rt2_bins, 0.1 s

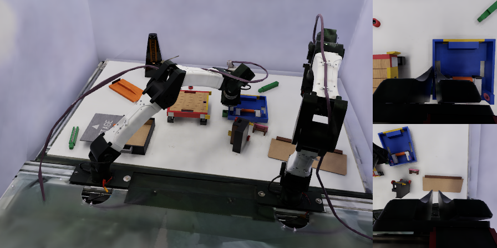R 248 -349 225, 57 -8 -82, -15 -99 -1, 14. L 454 -96 32, 76 2 -65, 2 -100 -1, 6. Camera -714 -79 863, 77 11 -63, 14 -99 0

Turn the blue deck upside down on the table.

0 128 128 128 128 128 128 215 127 128 127 128 128 128 255
